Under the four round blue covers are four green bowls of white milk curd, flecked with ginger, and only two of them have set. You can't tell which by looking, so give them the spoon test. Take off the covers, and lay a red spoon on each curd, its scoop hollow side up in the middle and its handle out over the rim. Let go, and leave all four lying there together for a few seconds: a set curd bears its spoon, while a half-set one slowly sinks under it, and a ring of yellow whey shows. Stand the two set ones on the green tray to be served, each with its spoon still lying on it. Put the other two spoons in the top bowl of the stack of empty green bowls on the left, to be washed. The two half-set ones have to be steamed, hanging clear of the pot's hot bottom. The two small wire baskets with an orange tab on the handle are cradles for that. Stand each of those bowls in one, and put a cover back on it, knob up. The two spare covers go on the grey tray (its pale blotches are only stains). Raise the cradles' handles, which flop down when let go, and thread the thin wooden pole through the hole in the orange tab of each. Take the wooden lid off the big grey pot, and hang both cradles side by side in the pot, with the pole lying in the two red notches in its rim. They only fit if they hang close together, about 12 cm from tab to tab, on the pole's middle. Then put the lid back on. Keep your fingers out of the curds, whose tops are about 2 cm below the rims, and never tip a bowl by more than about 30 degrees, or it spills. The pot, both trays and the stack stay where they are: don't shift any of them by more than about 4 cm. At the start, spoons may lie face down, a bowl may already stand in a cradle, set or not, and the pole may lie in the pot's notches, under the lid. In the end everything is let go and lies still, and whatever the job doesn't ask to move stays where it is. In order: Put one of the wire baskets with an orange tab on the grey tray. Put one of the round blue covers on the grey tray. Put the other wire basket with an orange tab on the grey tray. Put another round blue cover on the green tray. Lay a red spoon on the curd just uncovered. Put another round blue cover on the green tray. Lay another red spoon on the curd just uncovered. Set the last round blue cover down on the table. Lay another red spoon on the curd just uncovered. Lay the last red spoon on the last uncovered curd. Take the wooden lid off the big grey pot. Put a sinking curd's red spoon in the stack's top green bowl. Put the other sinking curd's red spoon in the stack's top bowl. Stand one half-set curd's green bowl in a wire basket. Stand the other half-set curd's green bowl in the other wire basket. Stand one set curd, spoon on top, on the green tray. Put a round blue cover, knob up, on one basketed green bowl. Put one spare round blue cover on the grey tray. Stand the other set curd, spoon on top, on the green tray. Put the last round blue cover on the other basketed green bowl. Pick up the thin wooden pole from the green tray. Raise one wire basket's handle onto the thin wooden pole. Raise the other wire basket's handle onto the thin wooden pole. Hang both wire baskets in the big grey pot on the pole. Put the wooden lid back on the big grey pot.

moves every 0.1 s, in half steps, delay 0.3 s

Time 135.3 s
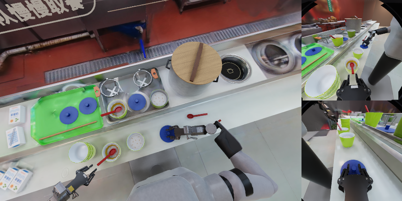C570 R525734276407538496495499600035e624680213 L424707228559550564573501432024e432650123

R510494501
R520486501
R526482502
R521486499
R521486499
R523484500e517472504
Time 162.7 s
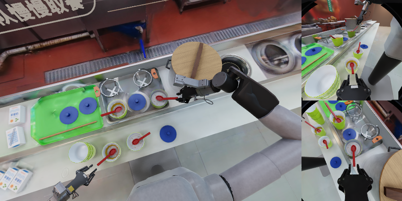C570 R536677317451586511522500598024e629624257 L424707228559550564573501432024e432650123

R497488503504508501500e502502499
hold
hold
hold
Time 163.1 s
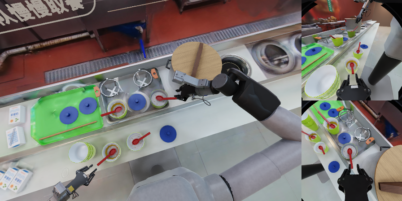C570 R534673319451585522534495594024e629624256 L424707228559550564573501432024e432650123

hold
R500498502e500500500
R496494507503502503500e500500500
R492488516507504504500e500498500
R488484524509504506500e500498502
R482480531512506509500e497496503
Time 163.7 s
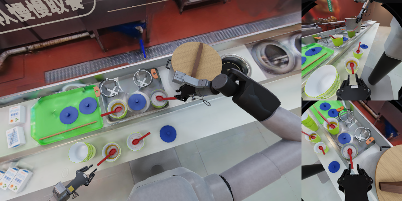C570 R534672319451584522535495594024e629624256 L424707228559550564573501432024e432650123

R480474538516510510500e497496503
R479468542516512510500e497496503
R479462544517514513500e497494505
R481458549517518515500e497494503
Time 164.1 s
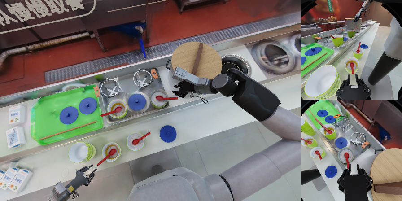C570 R531669325447579531539490591024e629624256 L424707228559550564573501432024e432650123

R487454552516522517500e497494503
R491450553516524517500e497494505
R500452556516528517500e497494505
R509452554514532518500e497494505
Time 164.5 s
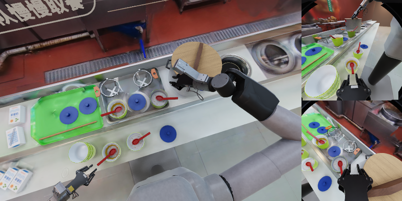C570 R527661335445569547552484584024e628623257 L424707228559550564573501432024e432650123

R518458550510534517500e497494505
R527462548508536517500e495494505
R534468544505538514500e494494507
R543476536501540513500e494494507
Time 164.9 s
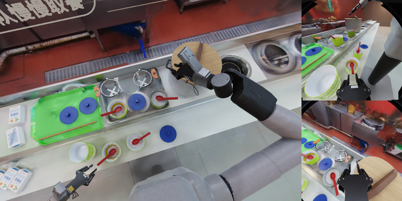C570 R529651347449556566572485568024e628622258 L424707228559550564573501432024e432650123

R550482529499540510500e495494505
R556492522498540510500e497494503
R556498514496538507500e497494503
R556506506493536504500e495494505
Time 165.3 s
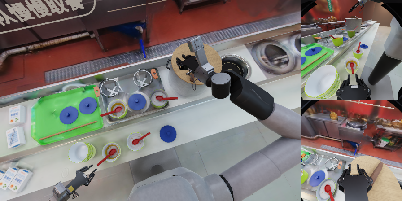C570 R538645356466549580590492544024e627621259 L424707228559550564573501432024e432650123

R552510499491534504500e495494505
R549512494491532504500e497494503
R544514488491528502500e497496503
R538514487492522500500e498496501
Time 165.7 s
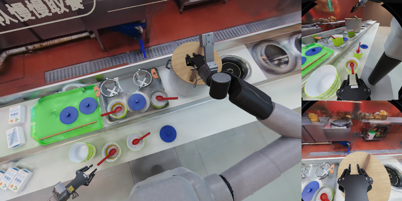C570 R551645359487552585599498517024e626620259 L424707228559550564573501432024e432650123

R528512486492516500500e498498501
R521508489494512499500e498498501
R510504494498508500500e497498503
Re498498501
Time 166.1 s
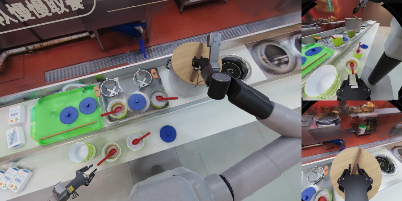C570 R560648357502557582600500497024e626620260 L424707228559550564573501432024e432650123

hold
hold
hold
hold
